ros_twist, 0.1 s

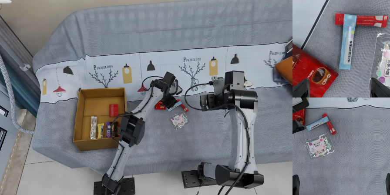R 273 -271 303, 48 1 -88, 2 -100 -1, 98. L 420 -116 91, 17 -31 -94, -86 -50 1, 69. Camera -89 48 985, 53 -3 -85, -10 -99 -3

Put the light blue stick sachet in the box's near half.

right_twist: {linear: {x: 0.000, y: 0.000, z: 0.000}, angular: {x: 0.00, y: 0.00, z: 0.00}}
right_gripper: {position: 0.098}
left_twist: {linear: {x: 0.006, y: -0.059, z: -0.040}, angular: {x: 0.00, y: 0.00, z: 0.00}}
left_gripper: {position: 0.069}
